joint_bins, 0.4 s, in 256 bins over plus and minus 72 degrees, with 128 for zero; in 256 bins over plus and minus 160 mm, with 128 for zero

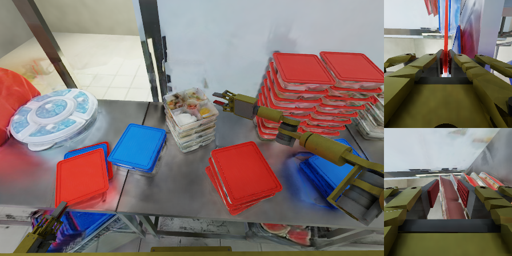R joints -54 80 -141 42 -31 26 -29, 759 -126 228, 63 75 -21, -14 -15 -98, 35. L joints -54 -44 134 -63 136 85 -85, 304 502 65, 96 -28 0, 0 0 -100, 7. Torso joints 359. Base. Head 0 49. Camera 64 0 810, 65 -1 -76, -1 -100 0

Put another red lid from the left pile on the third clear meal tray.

128 128 128 128 128 128 128 112 143 140 123 100 111 125 143 0 128 128 128 128 128 128
